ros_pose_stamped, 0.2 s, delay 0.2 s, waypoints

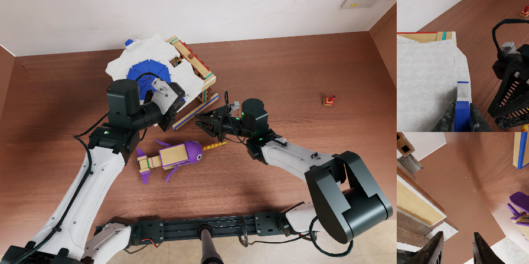R 332 13 149, 35 90 -26, -55 -3 -83, 23. L 356 64 235, 53 -71 -47, -81 -58 -4, 9. Camera 72 31 786, 32 -2 -95, -7 -100 0
right_pose: {position: {x: 0.3324, y: 0.0126, z: 0.1490}, orientation: {x: -0.715, y: 0.344, z: 0.048, w: 0.607}}
right_gripper: {position: 0.0234}
left_pose: {position: {x: 0.3564, y: 0.0645, z: 0.2353}, orientation: {x: 0.759, y: -0.399, z: 0.465, w: 0.221}}
left_gripper: {position: 0.0090}

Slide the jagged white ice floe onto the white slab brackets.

right_pose: {position: {x: 0.3323, y: 0.0129, z: 0.1492}, orientation: {x: -0.716, y: 0.345, z: 0.048, w: 0.605}}
right_gripper: {position: 0.0244}
left_pose: {position: {x: 0.3577, y: 0.0638, z: 0.2218}, orientation: {x: 0.767, y: -0.396, z: 0.451, w: 0.226}}
left_gripper: {position: 0.0000}
